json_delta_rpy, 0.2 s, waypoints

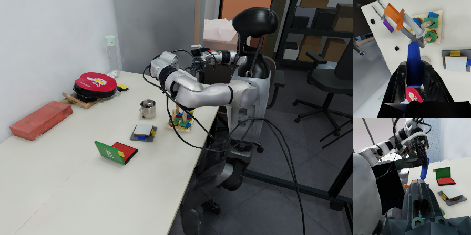R 230 -83 246, -2 100 5, 98 3 -19, 1. L 262 56 225, 6 -55 -83, 16 83 -54, 20. Camera -16 792 627, 28 -77 -57, -94 -35 0

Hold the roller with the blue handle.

{"right": {"position": {"x": 8.7, "y": -10.9, "z": 27.1}, "rotation": {"roll": 7.7, "pitch": -1.9, "yaw": -8.7}, "grip": 0.02}, "left": {"position": {"x": 16.1, "y": 11.7, "z": -2.7}, "rotation": {"roll": -7.0, "pitch": 5.3, "yaw": 6.1}, "grip": 0.09}}
